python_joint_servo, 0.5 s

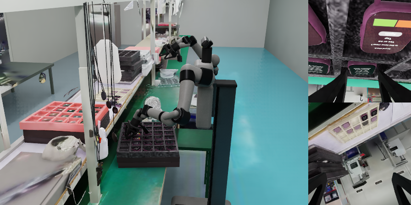R joints 42 72 126 -139 30 -39 -90, 279 -248 562, 79 2 -62, 29 87 39, 89. L joints -13 42 -42 -117 -93 -16 -74, 463 133 115, 48 21 -85, -39 92 1, 43. Camera 42 1792 968, 14 -93 -34, -99 -15 0
right.servo_j([0.734, 1.264, 2.195, -2.428, 0.517, -0.679, -1.569])
right.gripper.move(0.089)
left.servo_j([-0.229, 0.735, -0.732, -2.034, -1.619, -0.282, -1.294])
left.gripper.move(0.043)

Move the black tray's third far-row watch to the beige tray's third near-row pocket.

left.servo_j([-0.222, 0.717, -0.735, -1.998, -1.640, -0.283, -1.270])
